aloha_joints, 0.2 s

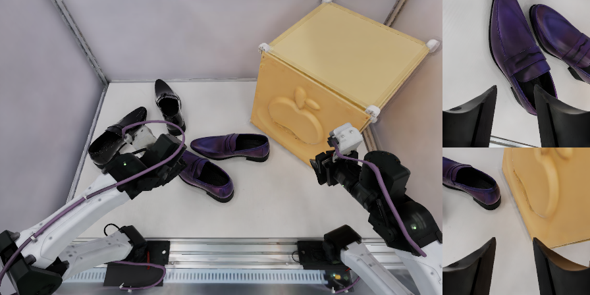R joints 23 30 50 -42 2 -9, 201 -230 269, 87 33 -37, 41 -89 17, 44. L joints -42 61 56 -55 -30 -74, 222 174 179, 66 6 -75, 50 -78 38, 44. Camera -114 16 859, 51 3 -86, 1 -100 -3
[-0.739, 1.057, 0.977, -0.967, -0.517, -1.299, 0.51, 0.404, 0.521, 0.872, -0.732, 0.041, -0.164, 0.51]

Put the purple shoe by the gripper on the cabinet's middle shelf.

[-0.870, 1.310, 1.163, -1.108, -0.653, -1.557, 0.51, 0.394, 0.525, 0.871, -0.699, 0.017, -0.176, 0.51]
